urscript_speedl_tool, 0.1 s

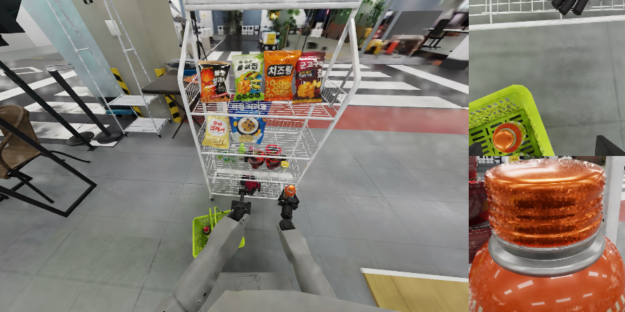R 343 769 403, 33 -7 94, 94 -1 -33, 65. L 38 781 325, 8 83 56, 99 0 -15, 61. Base. Camera 346, 0 73 68, 100 0 0

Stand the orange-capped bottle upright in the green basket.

speedl(in_tool([-0.125, -0.038, -0.050, 0.00, 0.00, 0.00]), a=5) # right
rq_move(185) # right
speedl(in_tool([0.066, 0.126, 0.011, -0.12, -0.01, 0.17]), a=5) # left
rq_move(79) # left
set_base([0.000, 0.000, 0.00])
